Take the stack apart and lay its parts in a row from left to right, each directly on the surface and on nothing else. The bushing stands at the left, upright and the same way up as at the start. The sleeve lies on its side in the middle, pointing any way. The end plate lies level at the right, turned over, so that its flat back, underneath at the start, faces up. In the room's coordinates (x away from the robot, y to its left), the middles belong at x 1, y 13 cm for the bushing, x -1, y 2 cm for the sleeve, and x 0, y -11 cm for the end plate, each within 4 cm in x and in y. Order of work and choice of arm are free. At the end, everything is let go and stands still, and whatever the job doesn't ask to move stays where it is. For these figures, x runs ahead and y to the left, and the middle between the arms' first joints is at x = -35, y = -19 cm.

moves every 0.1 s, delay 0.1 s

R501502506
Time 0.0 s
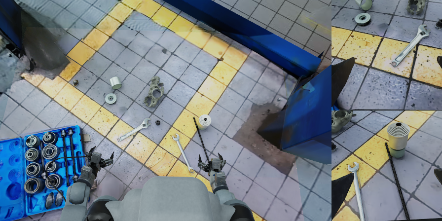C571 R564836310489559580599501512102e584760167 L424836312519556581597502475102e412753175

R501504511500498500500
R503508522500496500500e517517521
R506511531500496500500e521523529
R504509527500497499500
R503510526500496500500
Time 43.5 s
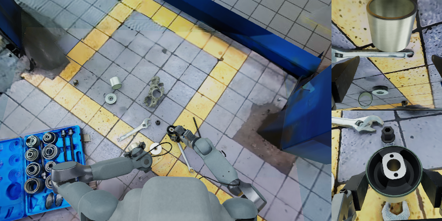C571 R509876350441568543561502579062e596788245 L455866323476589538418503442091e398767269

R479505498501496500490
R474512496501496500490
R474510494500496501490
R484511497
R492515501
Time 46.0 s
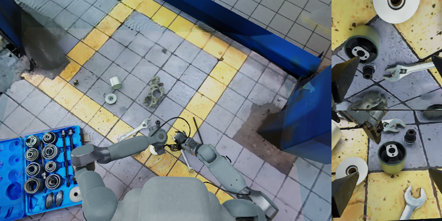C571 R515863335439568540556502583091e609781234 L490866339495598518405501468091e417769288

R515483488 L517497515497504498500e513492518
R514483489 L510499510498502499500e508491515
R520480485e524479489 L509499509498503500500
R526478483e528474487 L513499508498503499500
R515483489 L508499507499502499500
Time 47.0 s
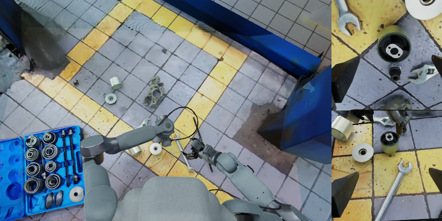C571 R533844321440570540557502582091e629760222 L499865345499599512403502475091e425766296

R517482487
R518483487
R513486489
R509491493
R508493495 Le499493506
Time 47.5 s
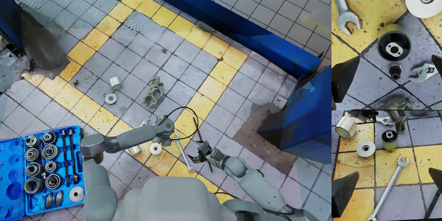C571 R540837316440570540558502582091e635750218 L499865345499599512403502475091e425765298

R507493495 Le499492507
R507493495 L498499502
R505494495
R505495496
R505496497
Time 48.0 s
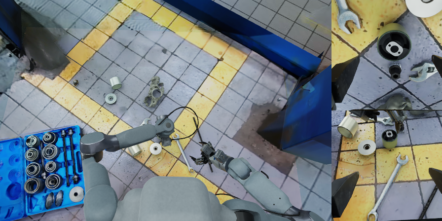C571 R543834314440569540558503582091e638744217 L499865345499599512403502475091e425763299

R505496497500500499500
R505496496 Le500494505
R503497497 Le500494505
hold
hold
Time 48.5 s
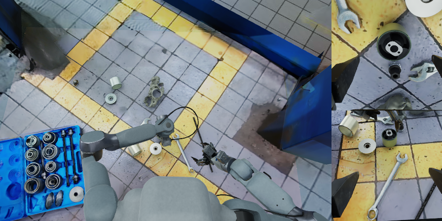C571 R544833313441570540557502582091e640741217 L499865346499599512403502475091e426762300

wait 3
L500505501
L500510502
L498522503
L497533504
L495537504
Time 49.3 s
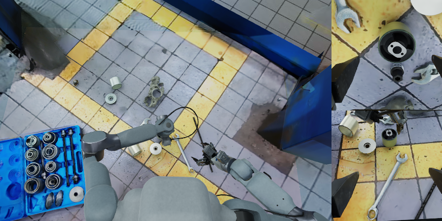C571 R545833313441570540558502582091e640741217 L499872348500599513403504475091e428763300

L494537504
L495528503
L495520501
L498510500
L499506498
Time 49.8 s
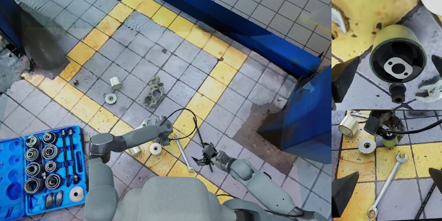C571 R545833313441570540558502582091e640741217 L498884349499599513403503474091e433767299

L500503499499500500460
L500502498499500500460
L500501499499500500460
L501501499500500500460
L501501499500500500460
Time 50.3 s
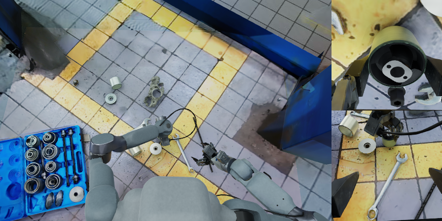C571 R545833313441570540558502582091e640741217 L497884349499599512403503474061e434767299

L501501499500500500460
L501501499500501500460
hold
L501500499
L501493499
L501485499
L502470501
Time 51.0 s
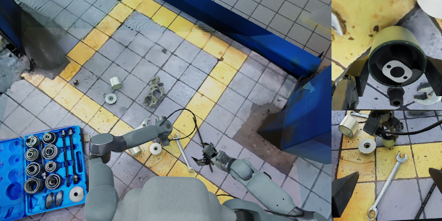C571 R545833313441570540558502582091e640741217 L497883348499599511403502475061e432766299

L504459503
L506453504
L506453503e485489503
L506471503e492495500
L506489502
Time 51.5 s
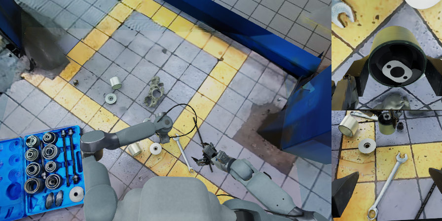C571 R545833313441570540558502582091e640741217 L497864349499599512403502474061e426761300

L503498499
L502498500
L502499500
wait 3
L495499498
L490499496500499500490
L477499492500497500490
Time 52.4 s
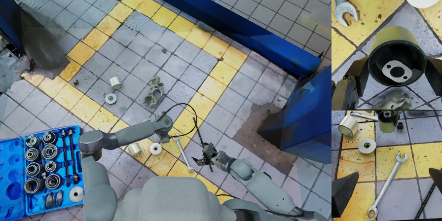C571 R545833313441570540558502582091e640741217 L495864348499599512403502474061e422761299

L470499489500497500490
L474499491
L477499491500498499490
L474499489
L465499487500497500490
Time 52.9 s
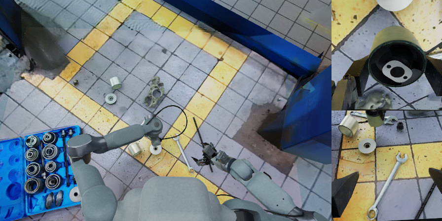C571 R545833313441570540558502582091e640741217 L480864344499599512405502470061e411758294

L479499491
L480499491500498500490
L474499490500498499490
L464500488500497500490
L478499491
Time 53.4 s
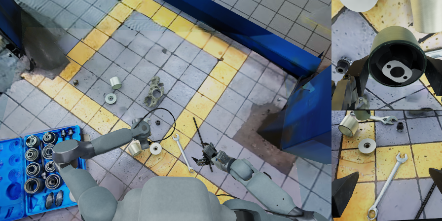C571 R545833313441570540558502582091e640741217 L464864339498599512406502465061e400754287

L480499491500498500490
L474499490500498499490
L464500487500497500490
L477499491
L480499491500498500490
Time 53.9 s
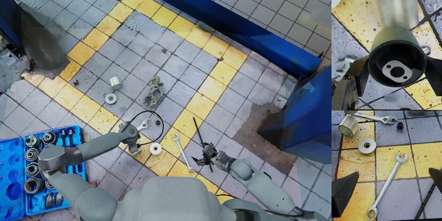C571 R545833313441570540558502582091e640741217 L451864334497599511408502462061e390749279

L474499490500498499490
L463500487500497500490
L476500491
L479502490500498500490
L474504489
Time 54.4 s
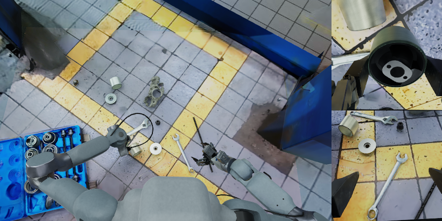C571 R545833313441570540558502582091e640741217 L439864330498599512409504458061e383744272

L465506487500497501490e488493479
L472516489e494501484
L478525492
L482523493499498501490
L487527495
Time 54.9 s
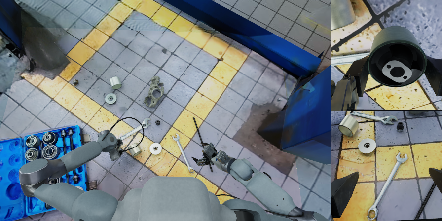C571 R545833313441570540558502582091e640741217 L425871325497599512411502455061e381744267

L494533498
L494525497
L492518497
L496515501
L498512499
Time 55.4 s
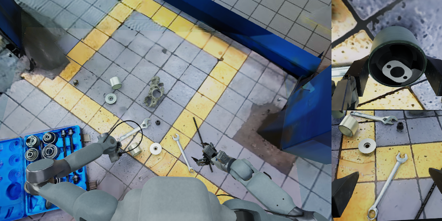C571 R545833313441570540558502582091e640741217 L424883325497599511411503455061e383748268

L497507499
L497503500500500500531
L499501500500500500531
L500492499500500500527
L500484498500500500510
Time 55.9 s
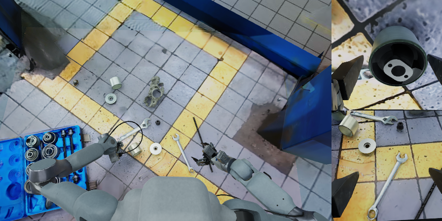C571 R545833313441570540558502582091e640741217 L424883324497599511411502455090e383748267

L501468498
L503457497
L506453497e485480483
L508453496e487482483
L507464495
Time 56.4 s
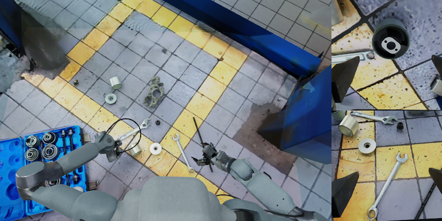C571 R545833313441570540558502582091e640741217 L424864323496599511411502454091e378741263

L505474497
L504487499
L501496500
hold
hold
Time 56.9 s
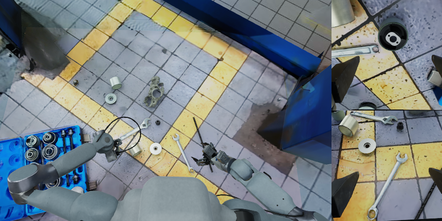C571 R545833313441570540558502582091e640741217 L425857322497599512411503455091e375737260

hold
hold
hold
hold
hold
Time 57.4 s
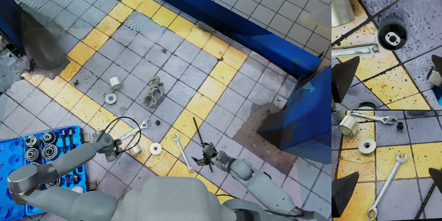C571 R545833313441570540558502582091e640741217 L425857322497599512411503455091e375737260

hold
hold
hold
hold
hold
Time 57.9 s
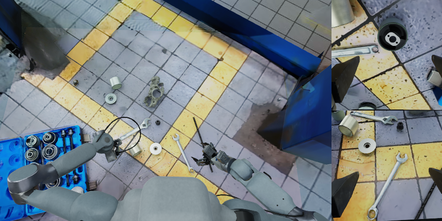C571 R545833313441570540558502582091e640741217 L425857322497599511411503455091e375737260

done
